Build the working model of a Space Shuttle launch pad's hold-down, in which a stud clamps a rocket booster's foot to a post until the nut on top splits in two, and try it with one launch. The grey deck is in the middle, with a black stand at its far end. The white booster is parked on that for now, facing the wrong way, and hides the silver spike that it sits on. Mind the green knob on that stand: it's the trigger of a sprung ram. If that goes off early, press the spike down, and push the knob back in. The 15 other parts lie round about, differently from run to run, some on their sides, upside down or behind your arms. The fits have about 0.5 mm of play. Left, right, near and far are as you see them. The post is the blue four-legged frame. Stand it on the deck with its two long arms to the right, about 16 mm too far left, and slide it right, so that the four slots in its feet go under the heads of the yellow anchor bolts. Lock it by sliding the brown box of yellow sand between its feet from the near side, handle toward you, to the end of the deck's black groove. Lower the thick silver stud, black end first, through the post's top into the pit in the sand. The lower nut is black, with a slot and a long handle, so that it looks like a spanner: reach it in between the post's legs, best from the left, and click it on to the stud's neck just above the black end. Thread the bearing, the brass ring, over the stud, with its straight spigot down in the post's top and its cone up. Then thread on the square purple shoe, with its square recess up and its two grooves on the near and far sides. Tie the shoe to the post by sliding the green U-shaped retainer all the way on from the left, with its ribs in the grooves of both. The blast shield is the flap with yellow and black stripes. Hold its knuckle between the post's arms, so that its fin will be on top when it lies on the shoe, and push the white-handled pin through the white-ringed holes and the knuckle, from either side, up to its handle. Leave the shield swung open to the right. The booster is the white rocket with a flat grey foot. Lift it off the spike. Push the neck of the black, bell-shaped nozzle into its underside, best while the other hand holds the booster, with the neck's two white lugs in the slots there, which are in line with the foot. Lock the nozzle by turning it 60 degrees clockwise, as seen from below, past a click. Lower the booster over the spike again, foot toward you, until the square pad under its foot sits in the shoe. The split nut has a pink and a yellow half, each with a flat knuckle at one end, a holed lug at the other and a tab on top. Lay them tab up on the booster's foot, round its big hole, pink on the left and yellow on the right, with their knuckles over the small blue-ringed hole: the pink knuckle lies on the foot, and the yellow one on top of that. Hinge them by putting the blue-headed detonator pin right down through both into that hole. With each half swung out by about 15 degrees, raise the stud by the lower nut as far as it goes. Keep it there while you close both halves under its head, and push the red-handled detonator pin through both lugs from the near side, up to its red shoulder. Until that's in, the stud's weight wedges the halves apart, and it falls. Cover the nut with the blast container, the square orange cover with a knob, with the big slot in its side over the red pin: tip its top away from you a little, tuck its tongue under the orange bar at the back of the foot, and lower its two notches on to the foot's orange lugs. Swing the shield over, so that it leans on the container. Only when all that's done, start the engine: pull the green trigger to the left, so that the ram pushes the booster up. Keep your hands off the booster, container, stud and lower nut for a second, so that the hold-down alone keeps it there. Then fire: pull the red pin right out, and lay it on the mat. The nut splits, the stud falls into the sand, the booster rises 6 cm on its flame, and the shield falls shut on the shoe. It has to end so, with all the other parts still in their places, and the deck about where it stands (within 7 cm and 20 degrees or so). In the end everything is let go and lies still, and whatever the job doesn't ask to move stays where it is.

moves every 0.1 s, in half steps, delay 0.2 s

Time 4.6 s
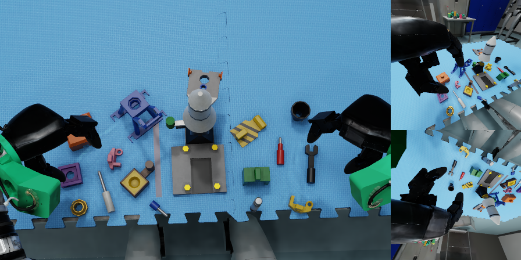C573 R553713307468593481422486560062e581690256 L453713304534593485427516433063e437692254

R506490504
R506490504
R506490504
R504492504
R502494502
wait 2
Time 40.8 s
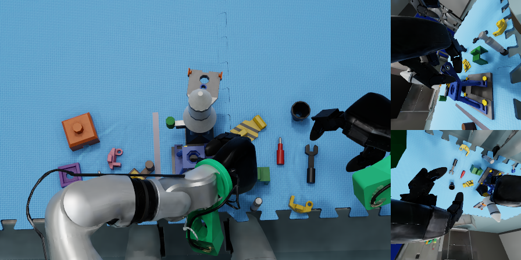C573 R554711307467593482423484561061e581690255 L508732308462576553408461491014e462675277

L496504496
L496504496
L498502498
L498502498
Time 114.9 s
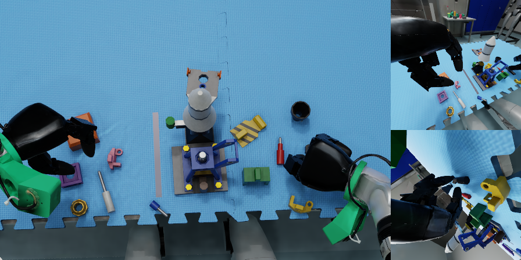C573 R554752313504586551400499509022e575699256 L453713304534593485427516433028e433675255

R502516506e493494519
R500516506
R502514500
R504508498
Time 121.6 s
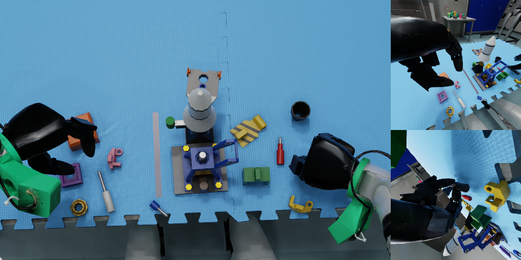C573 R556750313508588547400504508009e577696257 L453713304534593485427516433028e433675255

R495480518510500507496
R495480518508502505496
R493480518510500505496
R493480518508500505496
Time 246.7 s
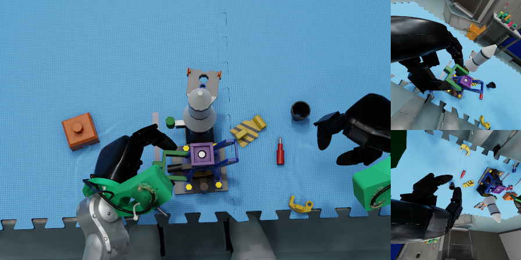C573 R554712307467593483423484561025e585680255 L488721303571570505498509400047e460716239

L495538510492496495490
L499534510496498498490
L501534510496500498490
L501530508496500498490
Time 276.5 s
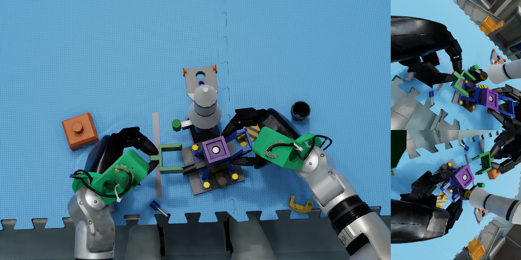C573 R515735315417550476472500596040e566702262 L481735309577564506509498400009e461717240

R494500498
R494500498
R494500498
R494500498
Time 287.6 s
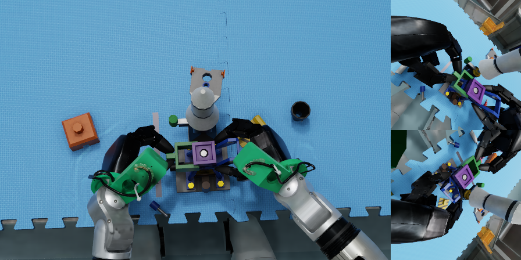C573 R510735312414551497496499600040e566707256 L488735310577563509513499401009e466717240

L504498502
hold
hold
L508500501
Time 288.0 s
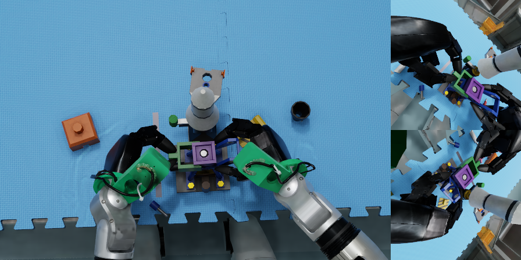C573 R510735312414551497496499600040e566707256 L489735310577563509512499401009e466717240

L514500501
L518498501
L518500501
L520500501
L520500501
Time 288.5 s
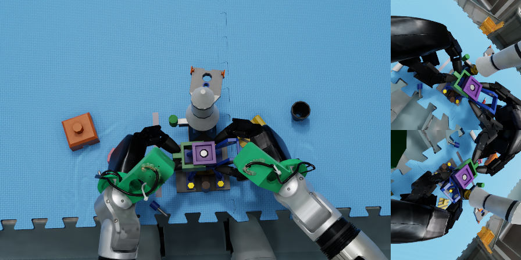C573 R510735312414551497496499600040e566707256 L491735310578563509512498401009e467718240

L514500501
L514500501
L516500501
L514500501
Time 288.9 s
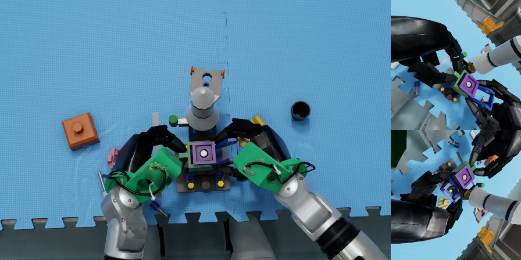C573 R510735312414551497496499600040e566707256 L494735310577563509513499401009e469718241

L508500501
L508500501
L508500501
L508500501
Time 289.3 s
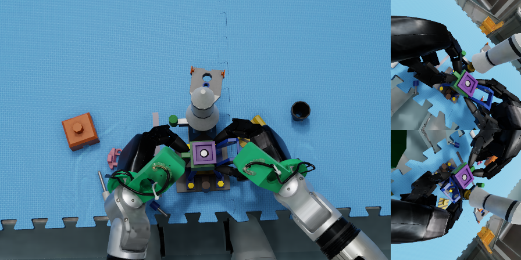C573 R510735312414551497496499600040e566707256 L495735310577563509513499401009e469718241

L508500501
L508500501
L506500500
L504500500
L504500500
L504500500
L504500500
L504500498
L504500498
L504500500
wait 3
R498498500502500500526 L504500498500500498527
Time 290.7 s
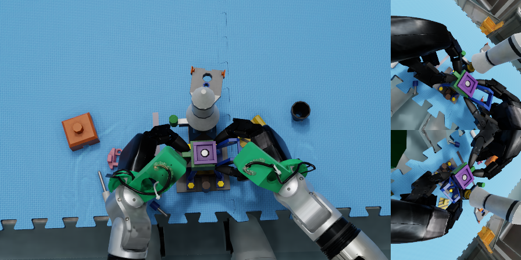C573 R511735312414551497496499600040e566707256 L495735310577563509513499401009e470718241

R498498500502500500526 L504500498500500498527
R498498500500500500522 L504498498500500498518
R502498502502500500514 L502500498498502500513
R504498504502502500510 L502502496498502500510
R508498507502502498508 L502502496498502500509
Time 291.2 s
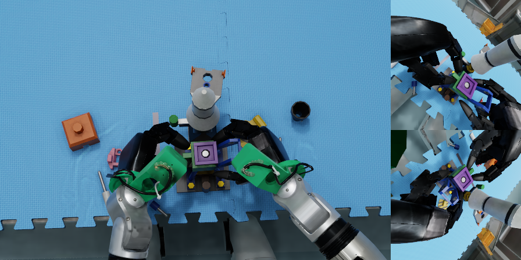C573 R509735311414550495495500600051e565707256 L495735311577563511514500401018e470718241

R507498509502504498506 L502502496498502498508
R509498509502504498506 L502502496498502498508
R509498509502504498505 L502502494498502498507
R509498509502504498505 L502502494498502498507
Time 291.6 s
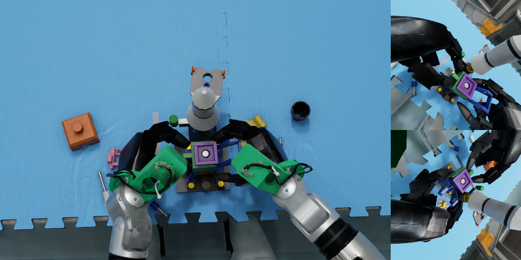C573 R509735311413549494493500600055e565707256 L495735311577563511514500401021e470718241

R509498509502504498505 L502502494498502498507
R509500509502504498505 L502502494498502498507
R509498509502504498505 L502502496498502498507
R509500509 L502502496498502498507
R509500509 L502502496498502500507
R509498509504504496500 L502502496498502500507
R509498509 L502502496500502500507
R509498509 L502502498500502500507
R509498509 L502502498500502500507
R507498509 L502502498498502500507
R509500509 L502502498498502500507
R509500509 L502502498498502500507
R507498509 L502502498498502500507
R537496511502504498460 L480486495498502500507
R567492515502504498460 L458468493500500500507
R561490513502504500460 L458466497502498498507
R545504519513504487471 L446472500508504507506
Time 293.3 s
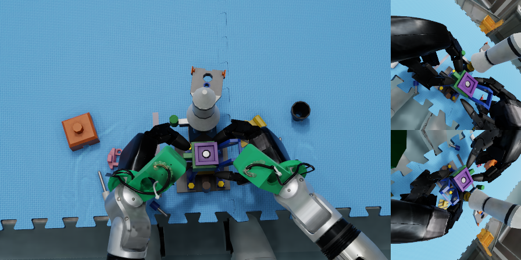C573 R511735311413550494493499600044e566707255 L495734310578563506510498401022e469717241

R532512530526504474471 L438478497511516515506
R531518536537502463471 L434474497517526519505
R533522539539502457490 L436468497519530519505
R535524543539506457490 L438470497519530517505
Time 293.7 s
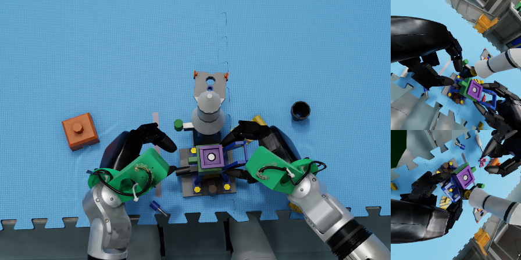C573 R514735311415553492487494599040e569706255 L488730308575566501500501400024e462716241

R535526541539506457490 L432470499519528517505
R535528541537506459490 L434468499519530517505
R531528536537502459471 L434466499519530517505
R518516531539496463488 L434466499521530516505
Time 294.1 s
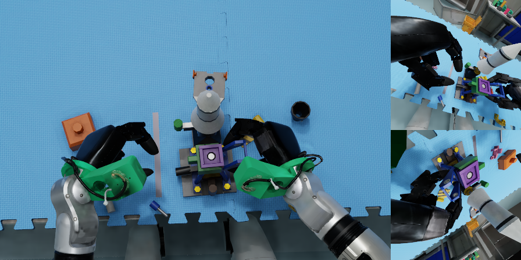C573 R516738315429570503481476595028e568705257 L479726306566575491477508403024e452712243

R516512531539496463500 L432466499521528516505
R518512531539496463500 L432464501521528516505
R518512531539496465500 L430462501521526516505
R516508525528500476500 L450470504516514507505
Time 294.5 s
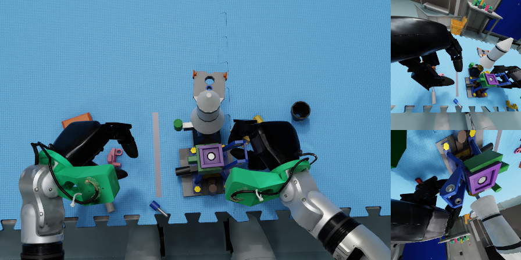C573 R517743318444581516471463589003e566705259 L470722304554583483454512412024e445707245

R512512521521500484500 L454472503516512505505
R509514519517502487500 L456472505516512505505
R509522517513502487500 L452468504518514507500
R509522509505502488500 L464474505514506503500
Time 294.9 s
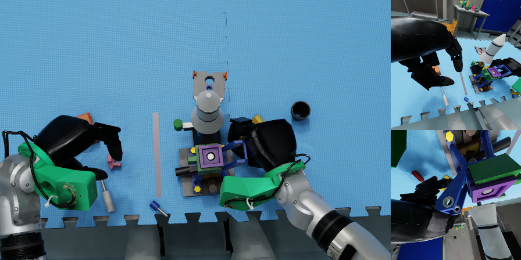C573 R518744321453584527465454581003e564705260 L463719303544588481440513421024e441702248

R506520500499500492500 L467476506512504503500
R506516496496500494500 L469476506512504501500
R506516494496500494500 L469474506512504501500
R506516494496500494500 L469476506512502501500
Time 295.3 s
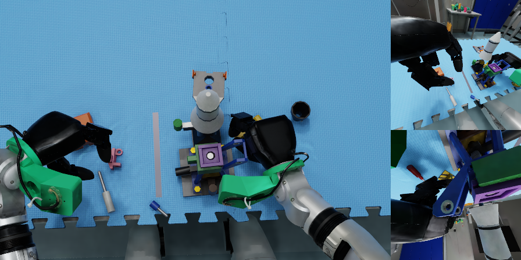C573 R518745324456583533464450579003e562706261 L459718303539590480432513427024e440699250

R506516494494500494500 L471476506512502501500
R506516494494500494500 L471474506512502501500
R506516494494500494500 L475476506510500499500
R506516494494500494500 L481478507508496497500
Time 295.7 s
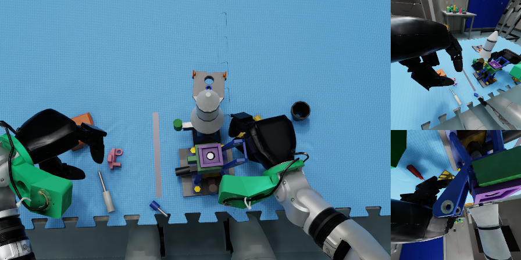C573 R518745324456583533464450578003e562706261 L456716302534592480426512433024e439696253

R506516494494500494500 L485482509508494497500
R506516494496500494500 L487480509508492495500
R506516494496500494500 L487480509508492495500
R506516494496500494500 L487480509508492495500
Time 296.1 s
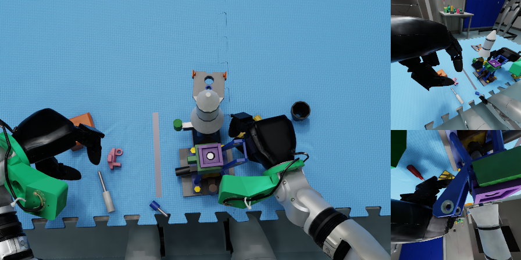C573 R518745324456583533464450579003e562706261 L455716302532593480424512436024e439695254

R506516494494500494500 L487480509508492495500
R506516494494500494500 L487480509508492495500
R506516494494500494500 L487480509508490495500
R504516494494500496500 L487480509508490495500
R506516494494500496500 L489484509506492496500
R506516494494500494500 L491486507504494496500
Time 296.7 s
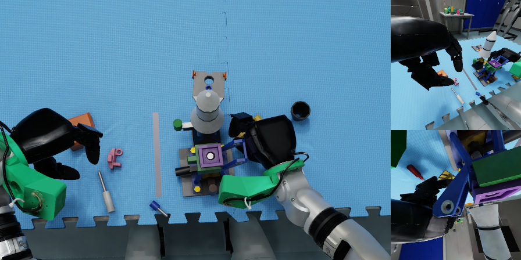C573 R518745324456583533464450578003e562706261 L454715302532593481425513435024e439695254

R506516494494502494500 L491486507504494496500
R506516494494502494500 L492488505504494496500
R506516494496502496500 L491488507506494496500
R504516494496500496500 L491488507506494496500
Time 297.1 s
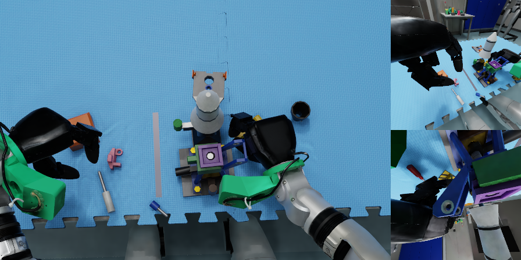C573 R518745324456584533464450578003e562705261 L454715302533593481425513435024e439695254

R504516494496500496500 L491488507504494496500
R504516494494500496500 L492486505504494496500
R506516494494500494500 L492486505504494498500
R506516494494500494500 L494486506506496498500
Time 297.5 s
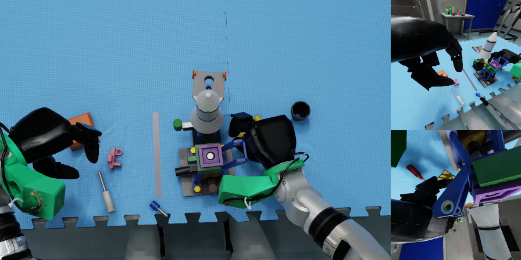C573 R518745324456583533464449578003e562706261 L454715303533593481426513435024e439695254

R506516494494500494500 L492488505506496496500
R506516494494500494500 L492490505504494496500
R506516494494500494500 L492488505504494496500
R506516494494500494500 L493488508504494496500
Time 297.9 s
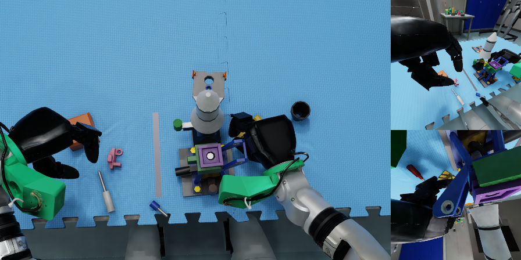C573 R518745324456583533464450578003e562706261 L454715303533593482425513435024e439695254

R506516494494500496500 L493488508504494496500
R504522494496496496500 L494488506504494496500
R505530492498492496500 L494488506504494496500
R507536492498490496500 L494488506506496496500
R505540488496488496500 L491488507506496496500
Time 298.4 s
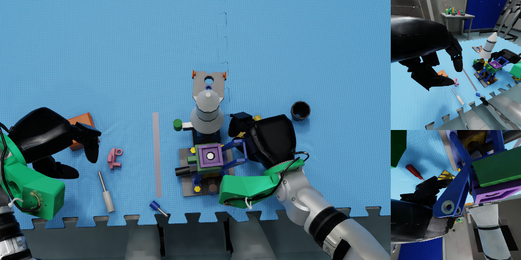C573 R518745324455583533463449578003e562705261 L454715303533593481426513435024e439695254

R507544484492490493500 L492488505504494496500
R510512505 L494488506504494496500
R517506513506502496500 L494488506504494496500
R513504513506502496500 L494488506504494496500
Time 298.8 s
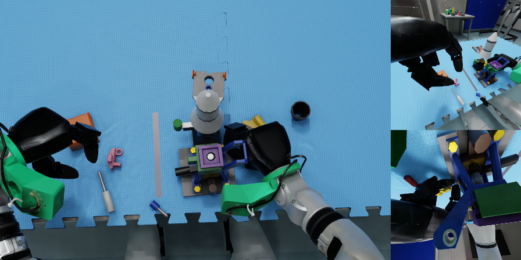C573 R516752320453584525456452576003e559706262 L454715303533593482426513435025e439694254

R513504513506504496500 L494488506504494496500
R513504511504504496500 L493488508504494496500
R513502511504504496500 L492488505504496496500
R511500511502504496500 L492488505504494496500
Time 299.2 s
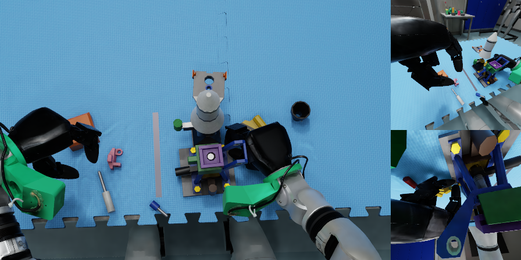C573 R517753320452584526456451575003e558707262 L454715303533593481426513435025e439695254

R513500511502504496500 L494488506506496498500
R513500509502504496500 L494488506506496498500
R511500509502504496500 L491488507504494498500
R511500509502504496500 L492490505504494496500
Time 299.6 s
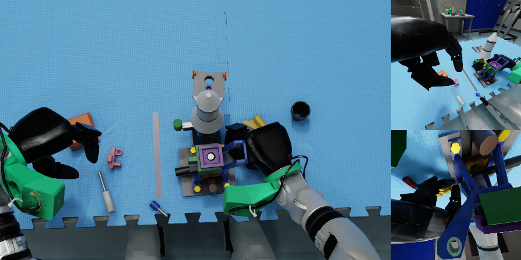C573 R517753321451583527456451575003e558707263 L454715303533593481425514435025e439695254

R511500509502504496500 L492490505504494496500
R511500509502504496500 L492488505504494498500
R511500509502504496500 L492488505504494498500
R511500509502504496500 L494488506504494496500
R511500509502504496500 L492490505504494496500
R513500509502504496500 L492490505504494496500
R515500511502506494500 L492490505504494496500
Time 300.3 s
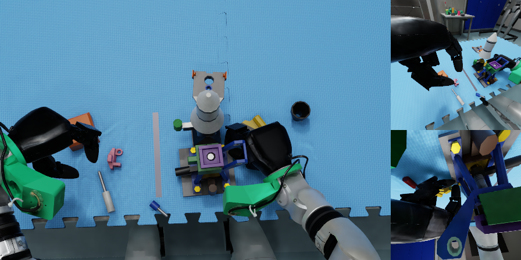C573 R517753321451583526456451575003e558707263 L454715303533593481426513435025e439694254

R519500515504506494500 L494490506506496496500
R519500513504506494500 L494490506506496496500
R519500513504506494500 L494490506504494496500
R517500513502506494500 L493488508504494496500
R517500511502506494500 L493488508504494496500
R517500511502506494500 L494490506504494496500
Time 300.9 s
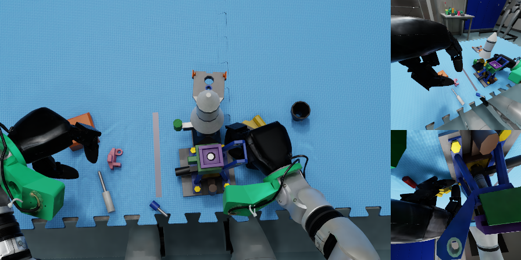C573 R517753321452583527456451575003e558707263 L454715302533593482425514435025e439694254

R517500511502506494500 L494490506504494498500
R517500511504506496500 L494488506504494498500
R517500511504506496500 L494488506504496498500
R519500511504506494500 L492490505504494496500
